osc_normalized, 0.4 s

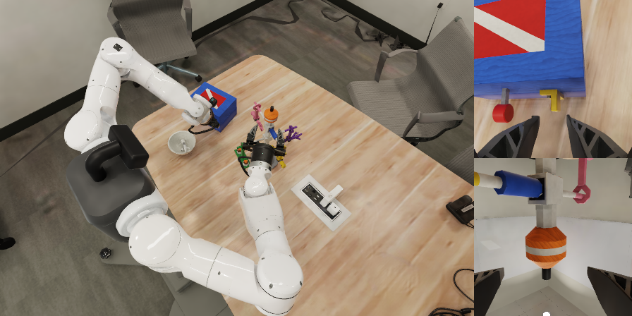R 500 -32 335, 76 65 0, -65 76 0, 76. L 431 275 128, 38 35 -86, 30 -92 -24, 24. Camera 44 -447 1146, 31 41 -86, 79 -61 0

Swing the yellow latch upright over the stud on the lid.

done
